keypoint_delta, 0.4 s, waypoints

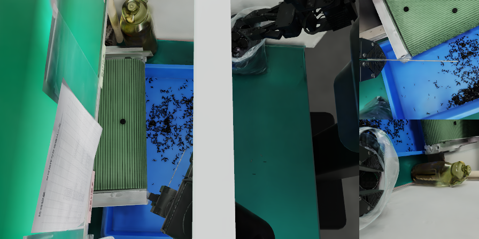R 190 881 507, -72 67 21, 28 -1 96, 31. L -41 801 12, -25 97 6, 88 25 -41, 1. Camera 1122, 0 97 25, 100 0 0

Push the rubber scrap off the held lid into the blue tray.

R500527498496501483504502512 L500500500496499502504501498
